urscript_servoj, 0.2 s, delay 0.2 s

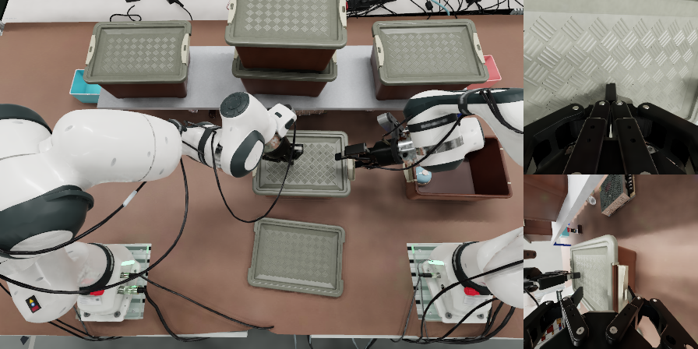R joints 32 -5 4 -159 105 143 -58, 302 -195 135, 6 75 -66, -3 -65 -76, 88. L joints -57 19 -3 -125 -36 161 -27, 305 -37 141, -2 -40 -92, -3 -92 40, 0. Camera -43 32 1036, 32 2 -95, 0 -100 -3
servoj([0.5583, -0.0901, 0.0611, -2.7754, 1.8257, 2.4961, -1.0074]) # right
rq_move(1) # right
servoj([-1.0035, 0.3247, -0.0478, -2.1745, -0.6272, 2.8018, -0.4701]) # left
rq_move(254) # left

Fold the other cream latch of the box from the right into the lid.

servoj([0.5563, -0.1739, 0.0588, -2.7848, 1.7323, 2.4861, -0.9018]) # right
rq_move(0) # right
servoj([-0.9974, 0.3416, -0.0576, -2.1604, -0.6367, 2.8126, -0.4595]) # left
rq_move(255) # left
